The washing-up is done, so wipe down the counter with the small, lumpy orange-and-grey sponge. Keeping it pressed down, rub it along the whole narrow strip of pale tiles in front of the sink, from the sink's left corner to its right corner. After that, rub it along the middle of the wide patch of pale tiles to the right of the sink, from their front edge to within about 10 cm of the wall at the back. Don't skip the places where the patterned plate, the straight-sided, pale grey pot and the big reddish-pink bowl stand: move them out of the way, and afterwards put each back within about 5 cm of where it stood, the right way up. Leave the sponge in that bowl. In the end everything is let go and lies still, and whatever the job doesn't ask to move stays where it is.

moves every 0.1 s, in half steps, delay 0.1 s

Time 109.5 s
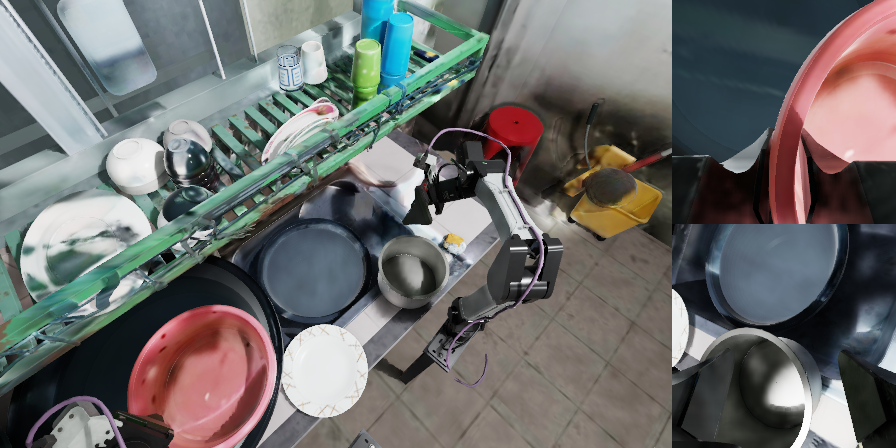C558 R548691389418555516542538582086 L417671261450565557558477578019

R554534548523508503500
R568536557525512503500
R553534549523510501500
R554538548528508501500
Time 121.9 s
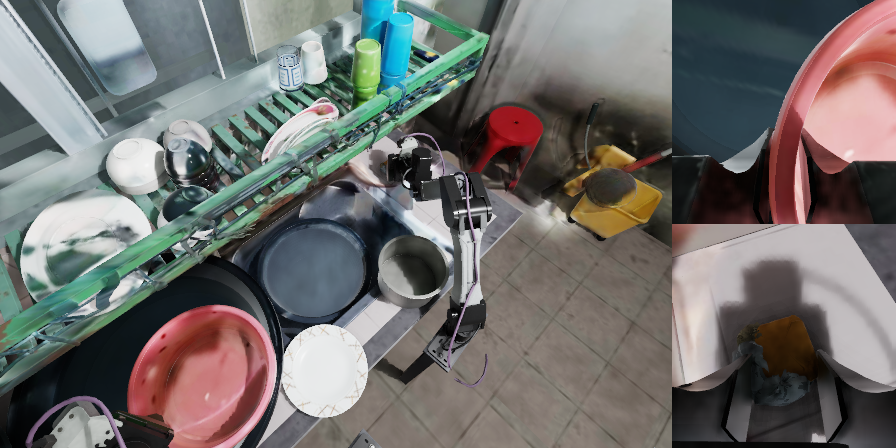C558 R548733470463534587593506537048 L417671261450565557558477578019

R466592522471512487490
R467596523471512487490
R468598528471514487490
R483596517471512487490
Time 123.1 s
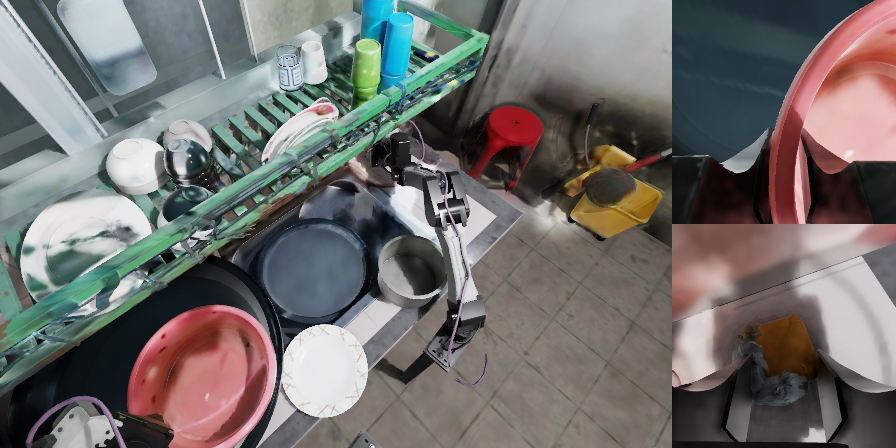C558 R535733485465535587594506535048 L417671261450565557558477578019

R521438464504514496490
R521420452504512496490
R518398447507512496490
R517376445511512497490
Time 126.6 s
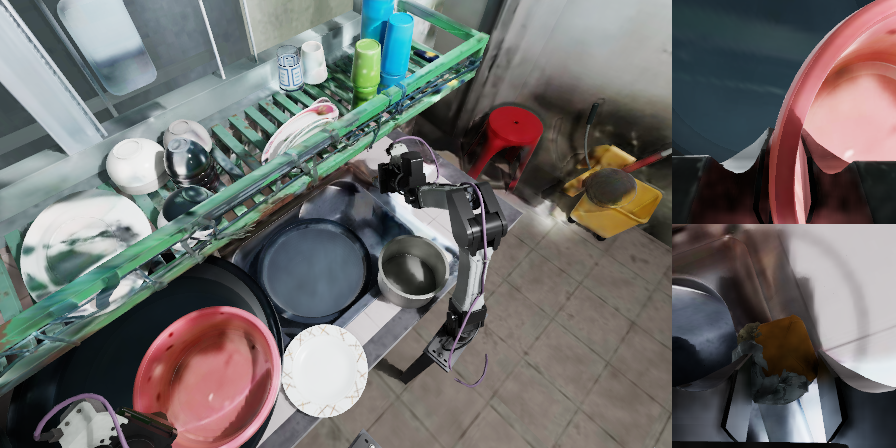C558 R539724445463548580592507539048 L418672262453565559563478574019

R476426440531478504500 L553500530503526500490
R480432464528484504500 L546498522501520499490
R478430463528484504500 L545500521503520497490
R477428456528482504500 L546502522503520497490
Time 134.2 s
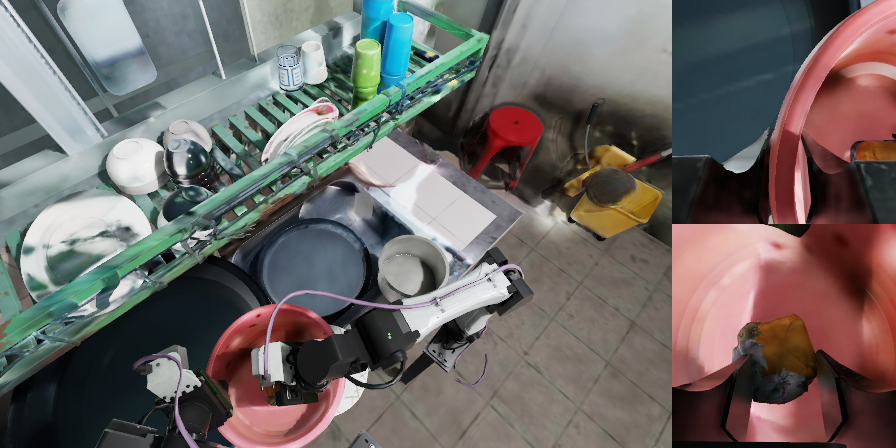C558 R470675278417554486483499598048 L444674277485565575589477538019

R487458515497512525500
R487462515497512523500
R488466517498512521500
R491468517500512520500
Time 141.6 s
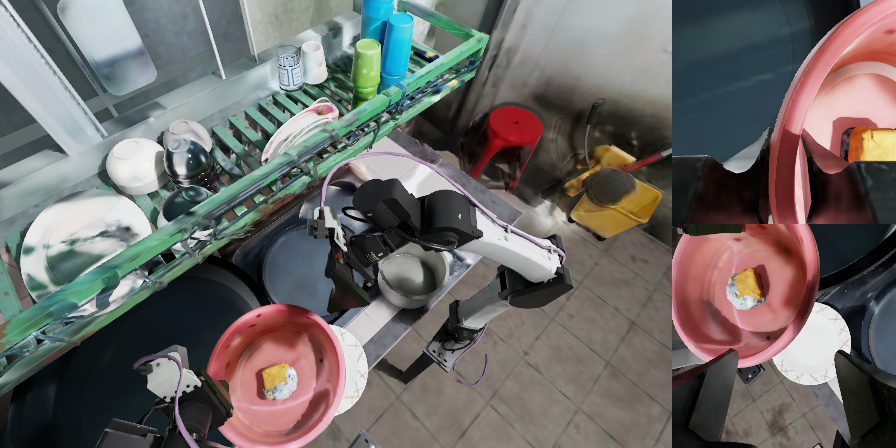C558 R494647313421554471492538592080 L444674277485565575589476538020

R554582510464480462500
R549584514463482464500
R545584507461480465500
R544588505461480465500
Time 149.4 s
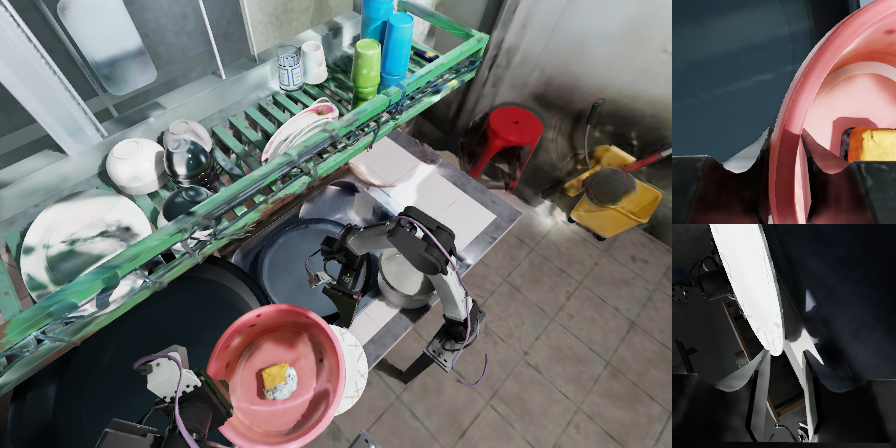C558 R504735321469549418523587543027 L444674277485565575589476538020

R475514482505500509500
R478510480505500509500
R481508477504500507500
R482506484505500509500
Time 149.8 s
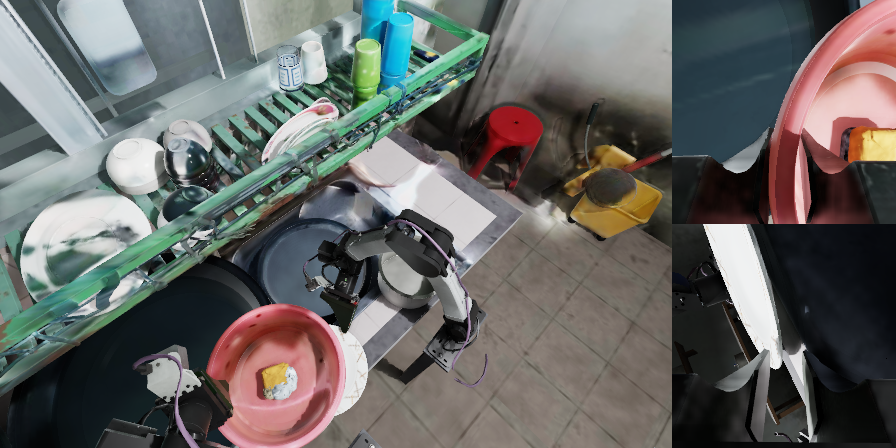C558 R503737319469549419524587543027 L444674277485565575589476538020

R481504485505498511500
R481504485508498512500
R482504487508498512500
R485504490510498513500
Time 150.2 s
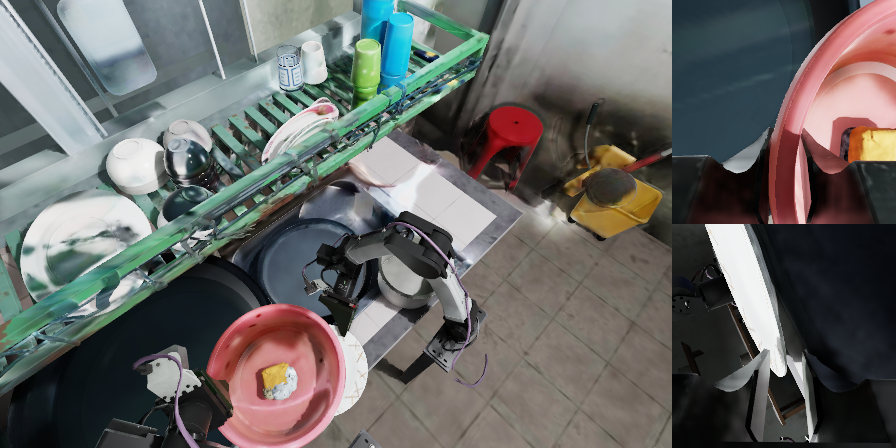C558 R502737316468547418525588541027 L444674277485565575589476538020

R485504495510496513500
R486504497512496513500
R487504498512496513500
R487504498512496513500
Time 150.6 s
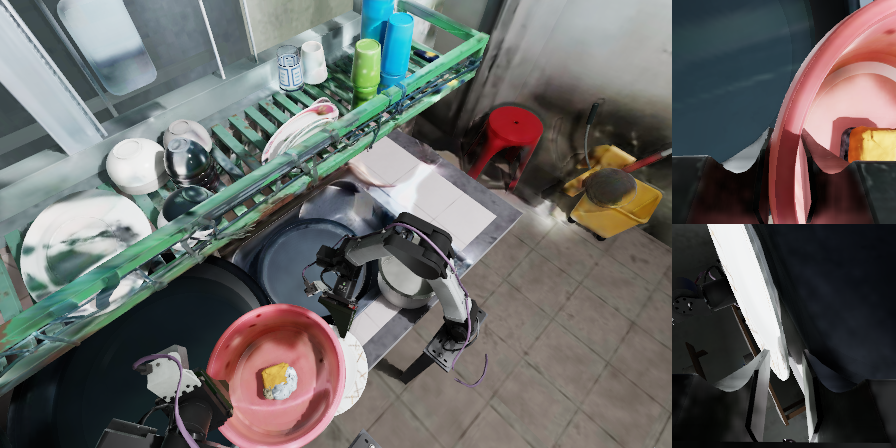C558 R502737316468547417526588540027 L444674277485565575589476538020

R487504498512496513500
R487504498512496513500
R487504498512496513500
R487504498512496513500
R487504498512496513500
R487504501512496513500
R490504504512498510500
R493504507510498507500
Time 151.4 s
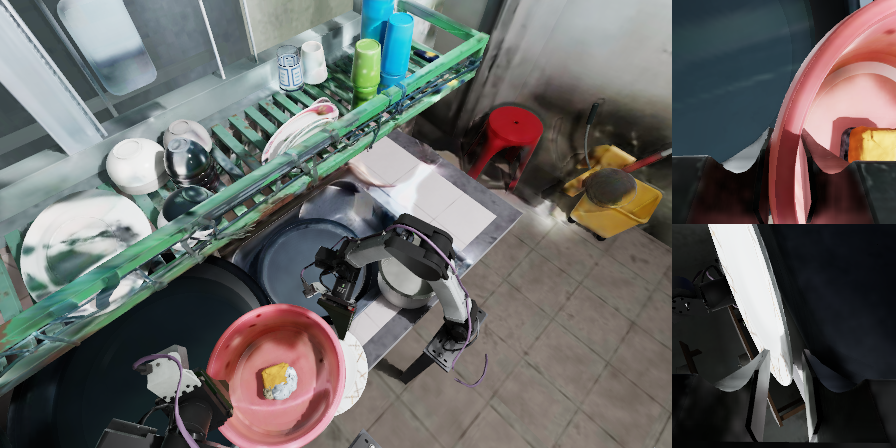C558 R501737314468547418522588541026 L444674277485565575589476538020

R494504508508500506500
R494504508507500504500
R494504508507500504500
R494504508507500504500
R494504508507500504500
R494504508507500504500
R496504507507500504500
R496504507507500504500
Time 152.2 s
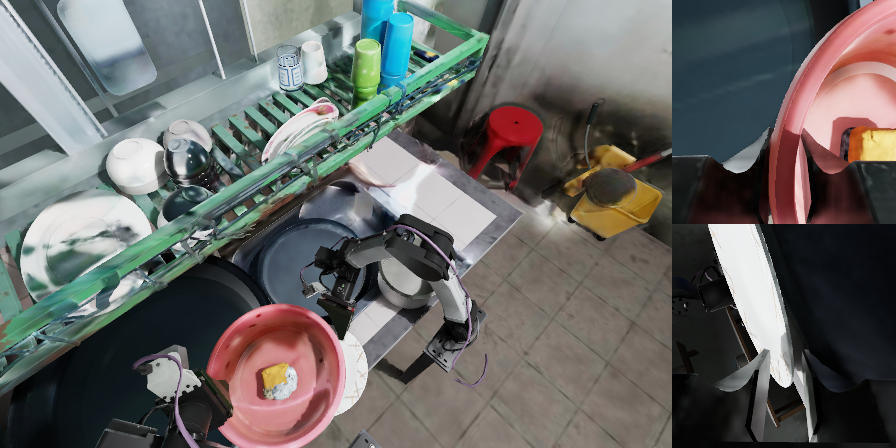C558 R501737315467547418522588542026 L444674277485565575589476538020

R497504506506500503500
R500504506
R501504504
R501504504
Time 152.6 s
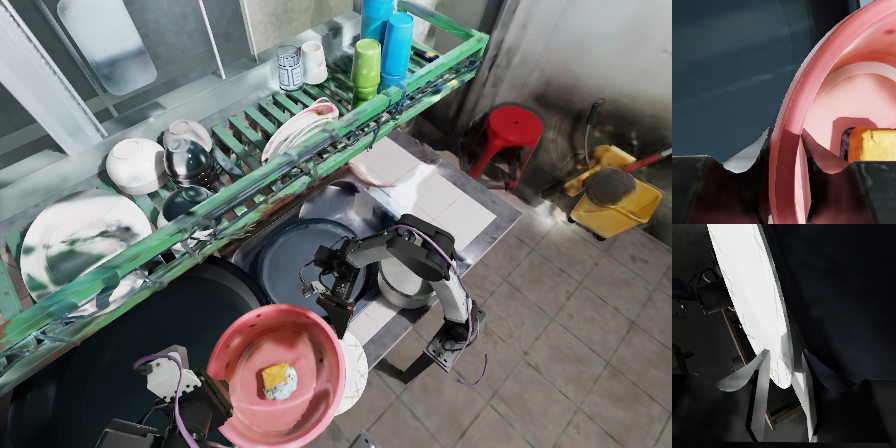C558 R500737315467548419520588544026 L444674277485565575589476538020

R501504504
R501504504
R501504504
R501504504
R500504503
R500504503
R501504501
R501504501501498499474
R501502501501498499474
R503498500499500499487
R503500500500500497495
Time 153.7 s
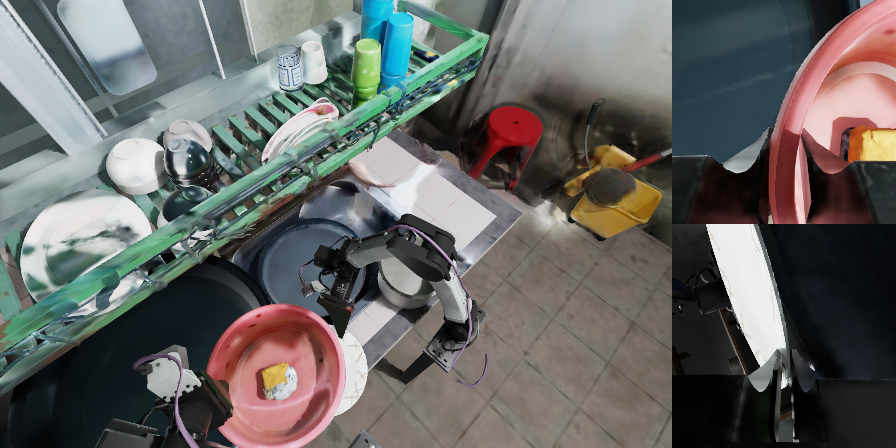C558 R500737315466548419519587545007 L444674277485565575589476538020

R503492500496500498495
R503482500493500501495
R503464500484500504495
R504448499477500505495
R504430499473500506495
R503420503472502505496
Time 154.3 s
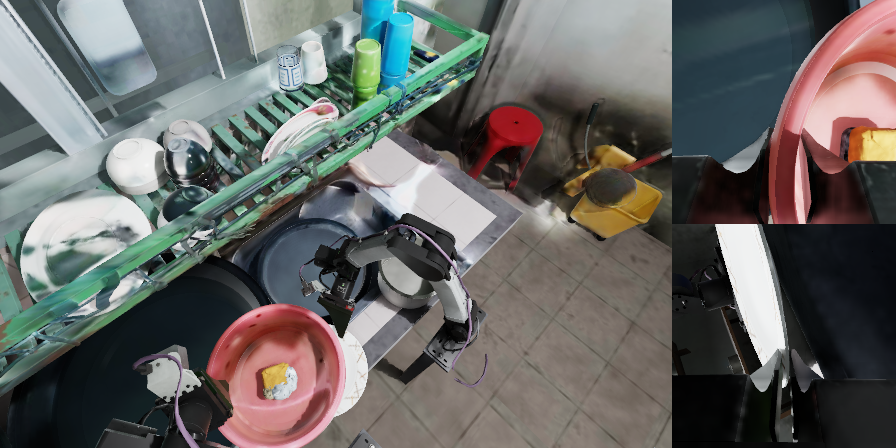C558 R500736315466545418516589542005 L444674277485565575589476538020

R504416507473504504500
R503410509470506504500
R501408504470506504500
R497406500467506503498
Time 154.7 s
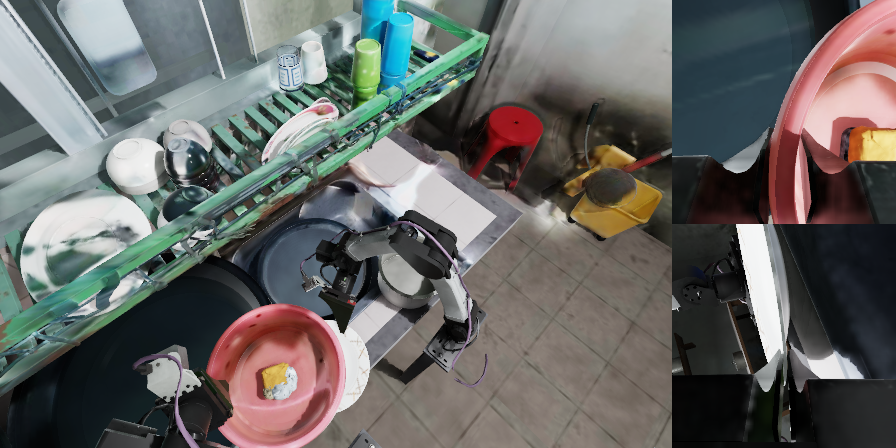C558 R501731317466542416514591540003 L444674277485565575589476538020

R496422496472506502498
R497436494473506501498
R497444494476506501498
R494446494476508501498
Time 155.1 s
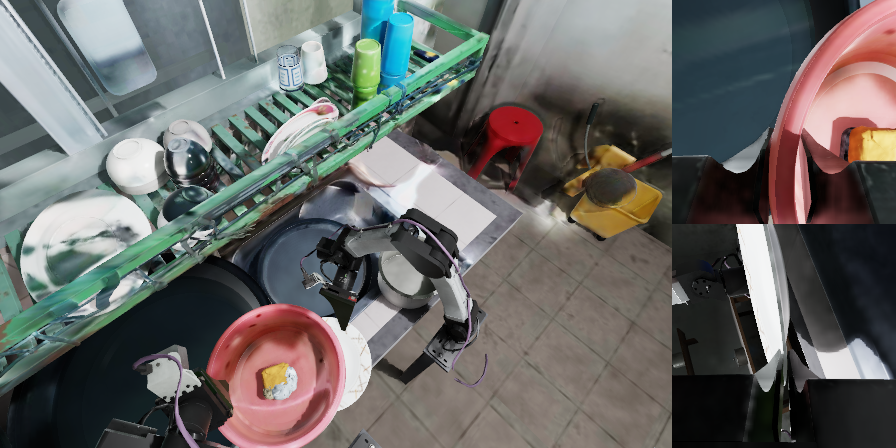C558 R501728318466540415512592538003 L444674277485565575589476538020

R493446496476508501498
R492446497476508498498
R492446497476510498498
R490446496476510498498
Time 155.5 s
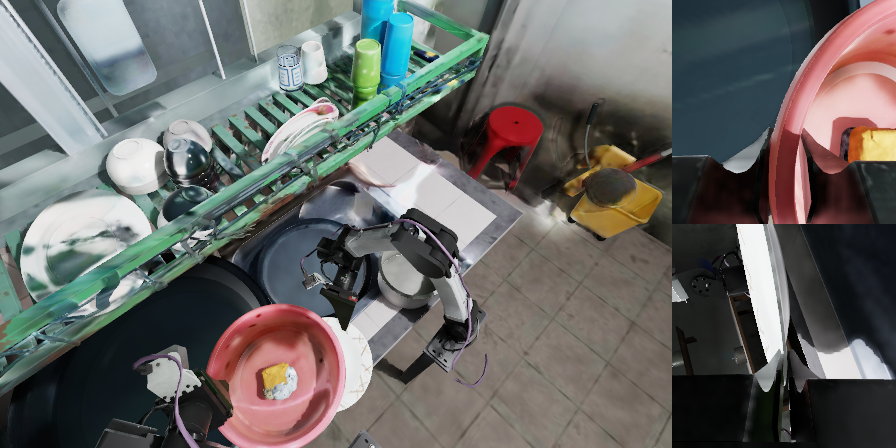C558 R502728318467540415511592538003 L444674277485565575589476538020

R490446496476510498498
R490446496476510498498
R490448496476510498498
R490448496476510498498
R490446496476510498498
R490446496476510498498
R490448496476510498498
R500500500500500500498
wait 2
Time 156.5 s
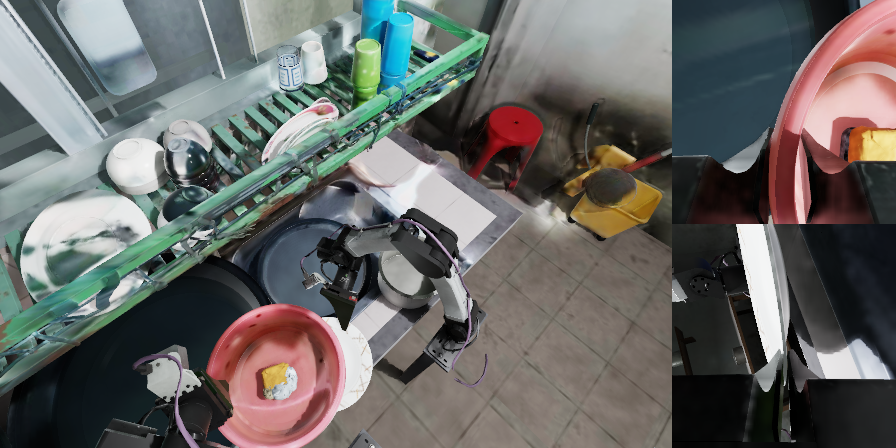C558 R502729318467542415511591540003 L444674277485565575589476538020

R499484496490504498498
R499478493486504500498
R500478492486504500498
R500478492486504500498
R499466496482506498498
R497454500476510498498
R496438504470512498498
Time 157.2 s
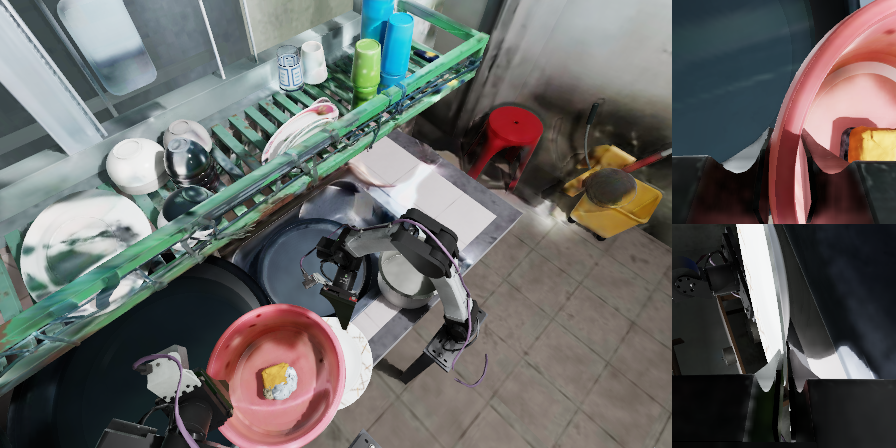C558 R502730319468545417510589544003 L444674277485565575589476538020

R496422510463516496498
R491412522459520498498
R488410531459524498498
R492420549458528496498
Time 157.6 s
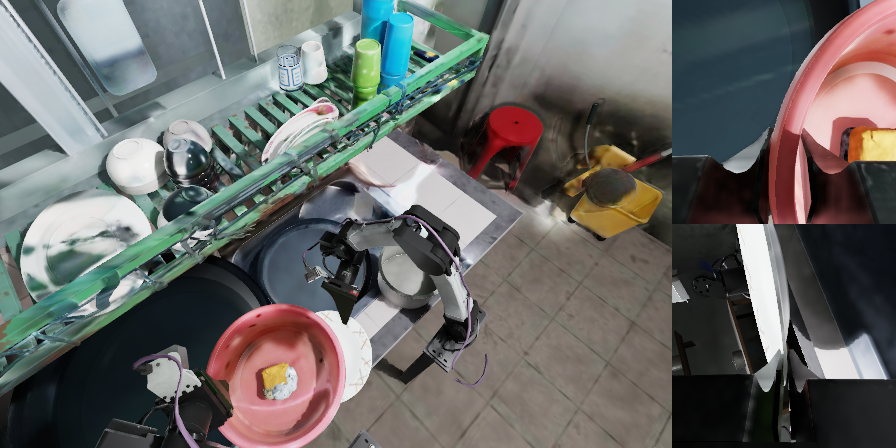C558 R502726322463540416512592539003 L444674277485565575589476538020

R494430564459532495498
R495444549463526493498
R494456552466528493498
R494460558468528492498
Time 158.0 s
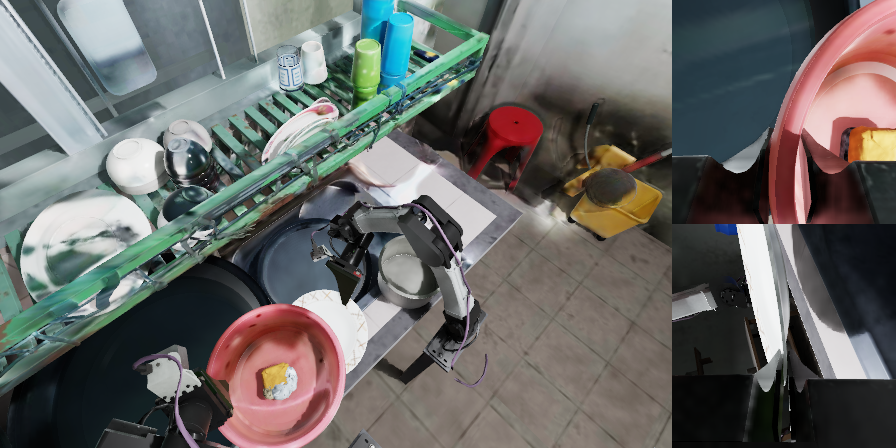C558 R502720333453534419514594531003 L444674277485565575589476538020

R491462572469532494498
R492466588470536495498
R494468589470536495498
R494470586470536495498
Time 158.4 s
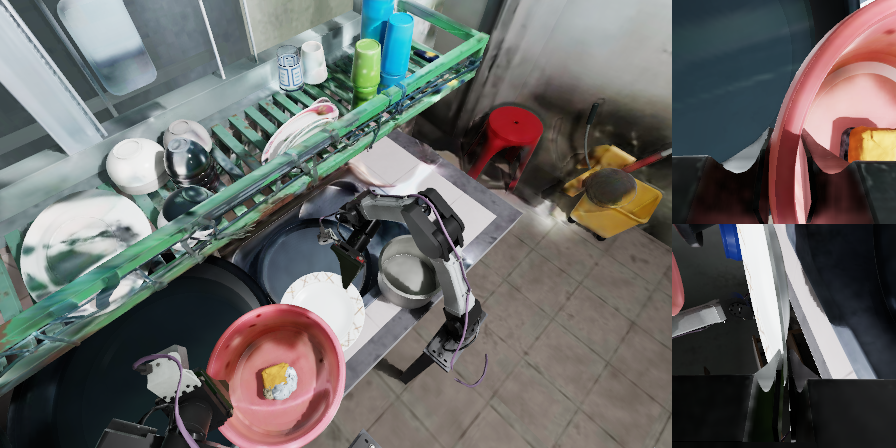C558 R503719346443533425518594528003 L444674277485565575589476538020

R492472555470526495498
R494472555470528495498
R496472565469532496498
R499474581469538496498
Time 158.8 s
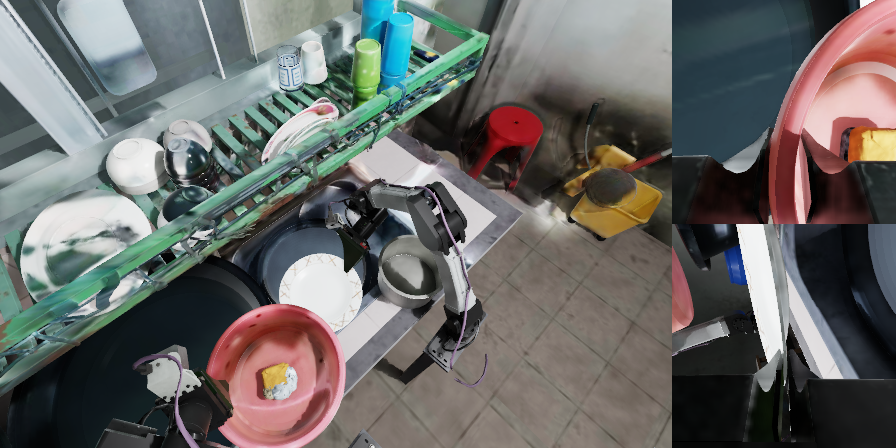C558 R504719357435534432521594526003 L444674277485565575589476538020

R497476566472532499498
R498478571474532502498
R500478575476534504498
R503480588477538505498
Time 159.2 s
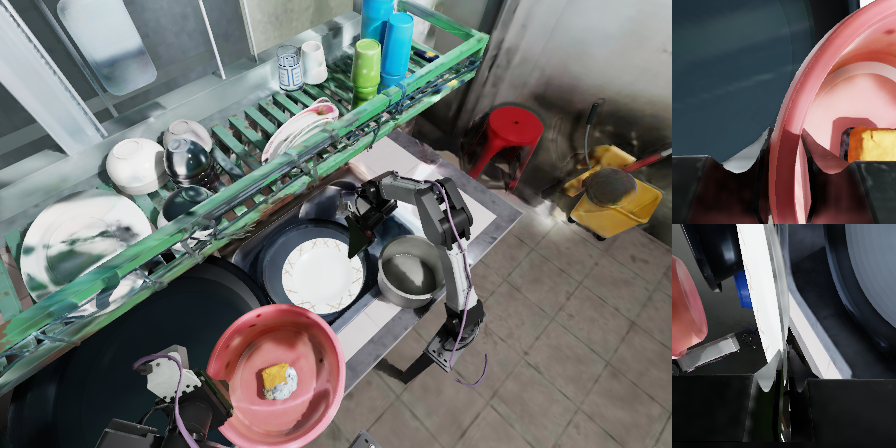C558 R506718367427534441527594520003 L444674277485565575589476538020

R512480599479542507498
R517478602480544508498
R515474594481542509498
R519472587483540511498
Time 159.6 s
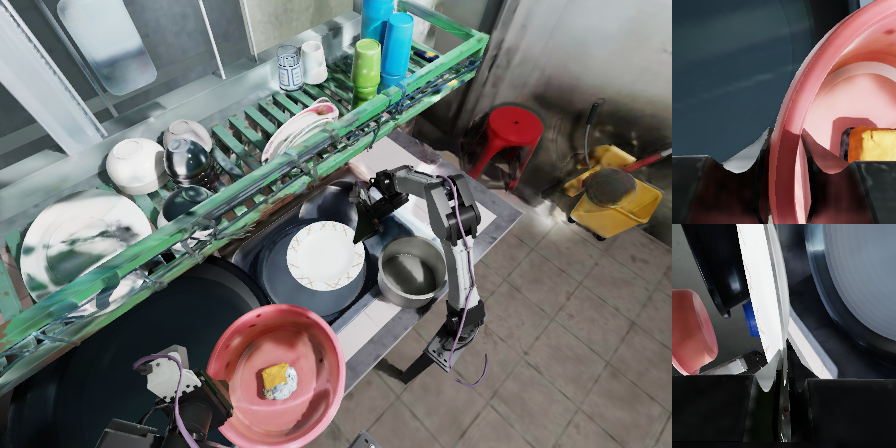C558 R511719381418535455533594513003 L444674277485565575589476538020

R526468583484540512498
R528464573484538512498
R534458573488538514498
R536454576493536515498
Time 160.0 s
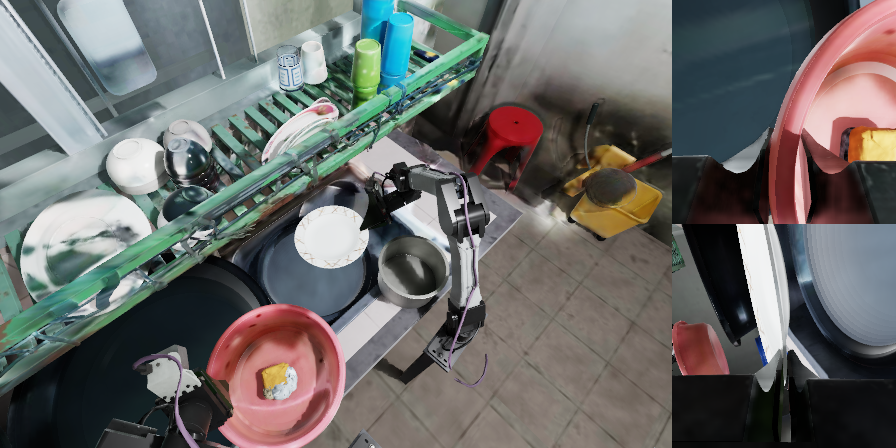C558 R517721393411536471537593503003 L444674277485565575589476538020

R539454576495534515498
R543460577495534515498
R548464573495532515498
R549466575497532514498
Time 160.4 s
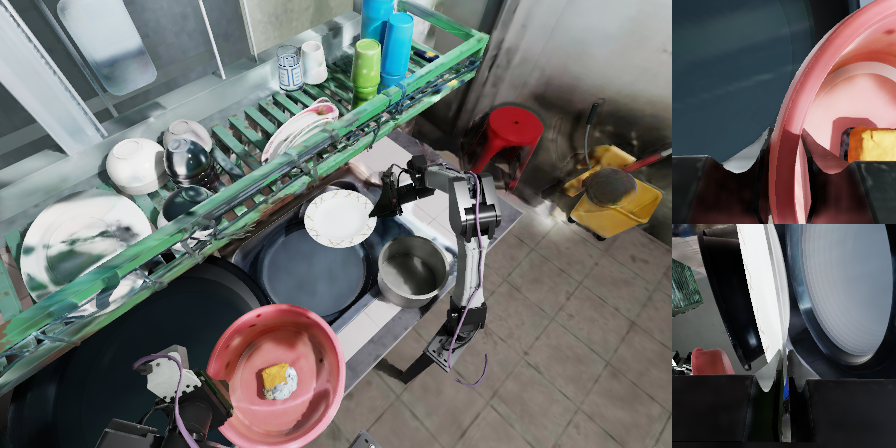C558 R525720405407536488536593496003 L444674277485565575589476538020

R534466553498522513498
R537470553498520513498
R541474558500522511498
R552478566500524511498
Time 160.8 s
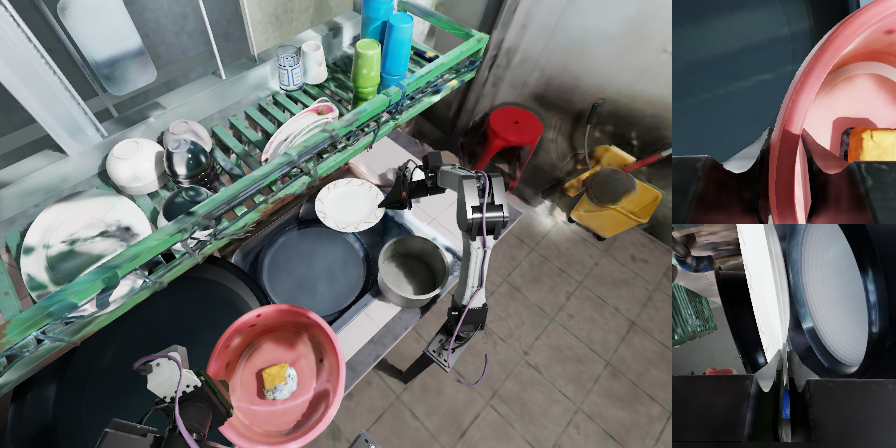C558 R533720413406535501535593490003 L444674277485565575589476538020

R541480555501520510498
R545486556500518508498
R547492561500518508498
R555498569500522508498
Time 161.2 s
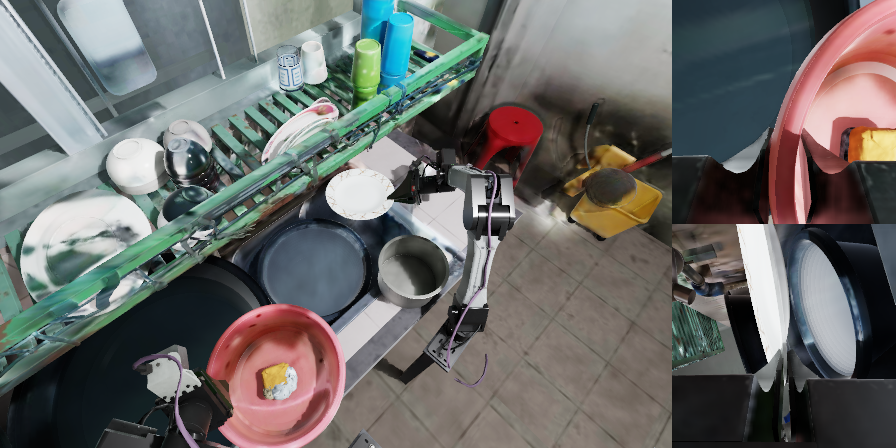C558 R541719421407535513534593486003 L444674277485565575589476538020

R544498561501516510498
R548508565500518508498
R549512569500516508498
R559514576501520507498
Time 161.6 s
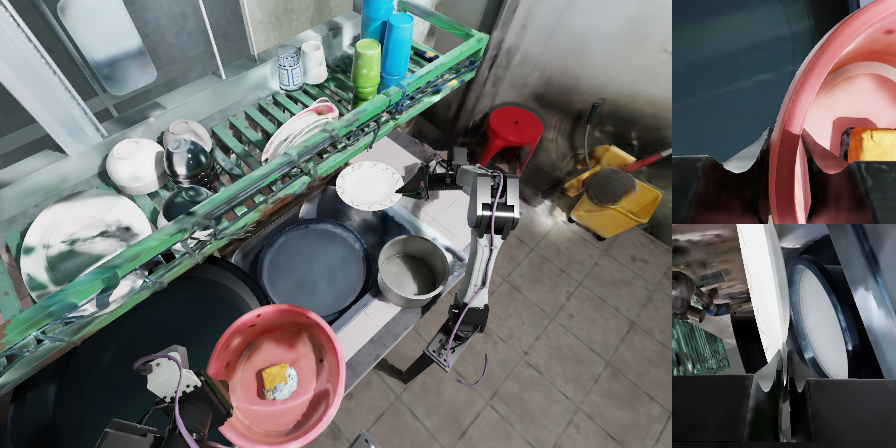C558 R548721428409536522532593482003 L444674277485565575589476538020

R547508561503514509498
R548514559501516507498
R548520562501516507498
R555528572503518506498
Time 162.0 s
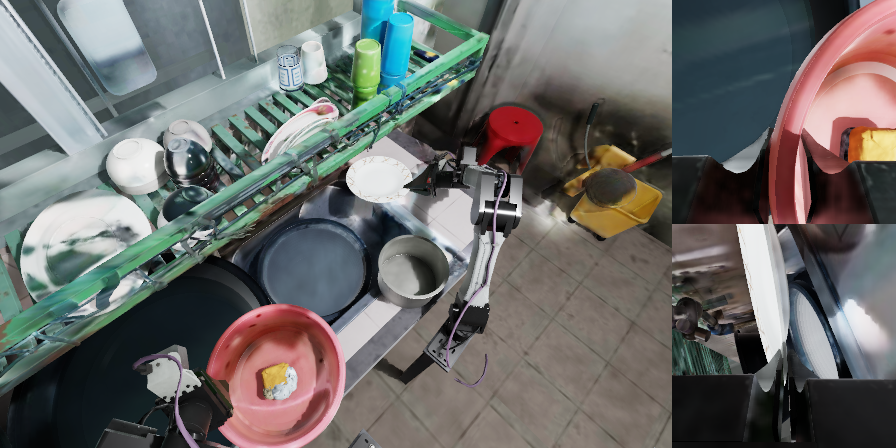C558 R556724436412537531531593479003 L444674277485565575589476538020

R558544569503518506498
R556550565504518504498
R540538551504512504498
R523534539504506504498
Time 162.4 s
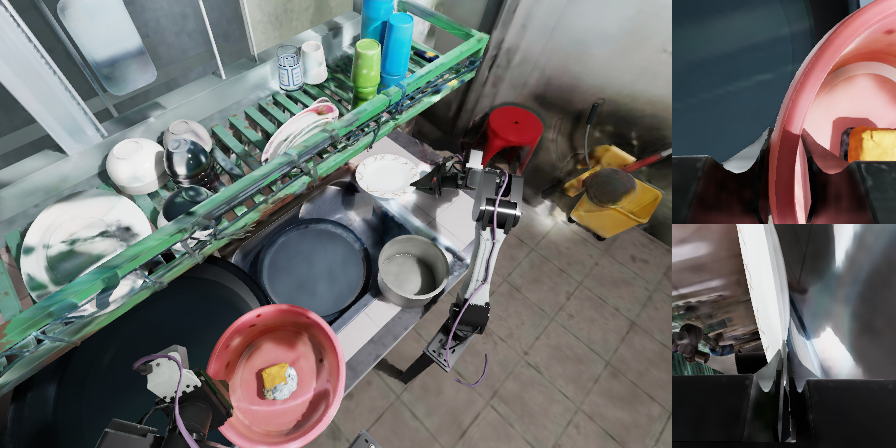C558 R564732443416538539530592474003 L444674277485565575589476538020

R513530531507502504498
R509522524506502506498
R508530517
R507538513498502504498
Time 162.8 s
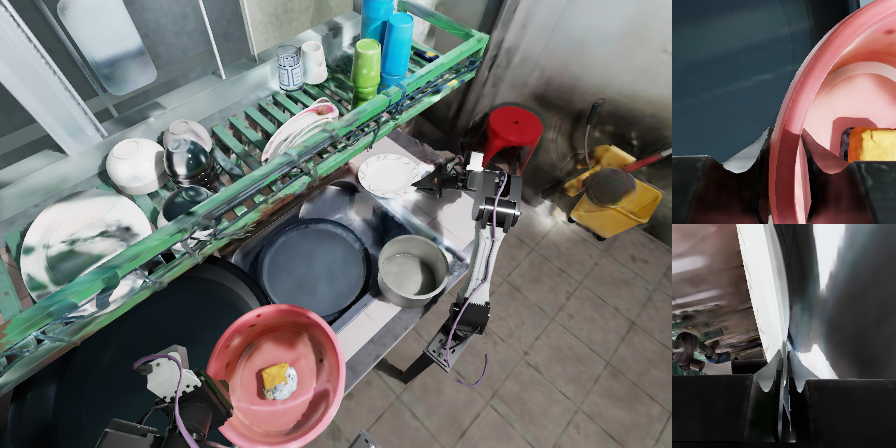C558 R566735446417538542530592476003 L444674277485565575589476538020

R507538510
R507542507
R507548507494502503498
R506552506493502504498
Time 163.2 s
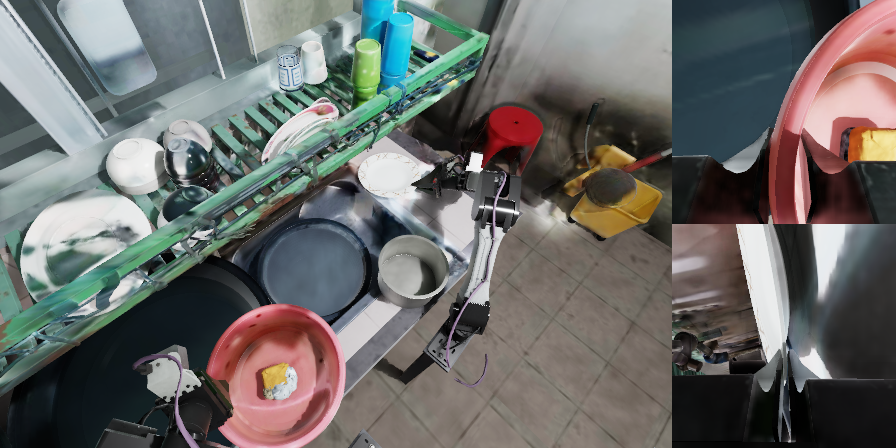C558 R566735447417536543530593479003 L444674277485565575589476538020

R507550504491502503498
R507554504490504501498
R507558502487504501498
R507564502487504501498
